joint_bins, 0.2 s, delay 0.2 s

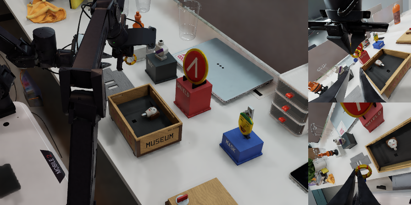R joints 50 121 131 -69 14 87, 357 71 228, 48 24 -84, -52 -70 -50, 7. L joints -36 59 16 42 -4 28, 296 105 206, 85 -53 -5, -49 -73 -47, 25. Camera -118 -784 890, 41 63 -66, 84 -55 0

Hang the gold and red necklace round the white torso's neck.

128 128 127 128 128 128 0 128 128 128 128 128 128 71
